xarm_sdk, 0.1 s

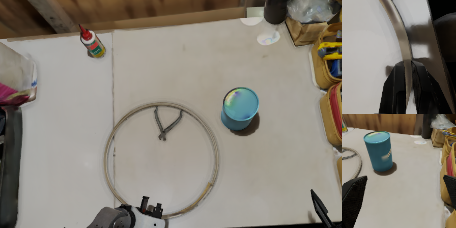R 169 -276 192, 90 37 -24, 38 -92 -1, 82. L 87 126 21, 1 -37 -93, -97 21 -9, 7. Camera 152 -4 858, 25 10 -96, 1 -100 -10
right.set_servo_cartesian([168.8, -276.0, 192.3, -176.6, -76.1, 19.0])
right.set_gripper_position(850)
left.set_servo_cartesian([87.0, 126.2, 21.0, -174.3, -21.2, -104.5])
left.set_gripper_position(68)

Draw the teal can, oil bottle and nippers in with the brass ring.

right.set_servo_cartesian([168.8, -275.9, 192.5, -176.7, -76.1, 19.2])
left.set_servo_cartesian([87.0, 126.0, 20.9, -174.4, -21.3, -104.5])
left.set_gripper_position(0)
